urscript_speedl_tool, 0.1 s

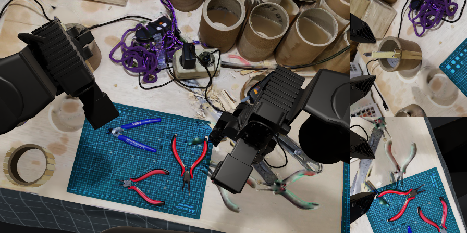R 110 745 94, -9 99 -15, -86 0 51, 59. L -214 671 282, -28 86 43, -84 0 -54, 59. Camera 851, 0 98 21, 100 0 0

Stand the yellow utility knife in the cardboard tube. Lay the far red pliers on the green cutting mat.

halt
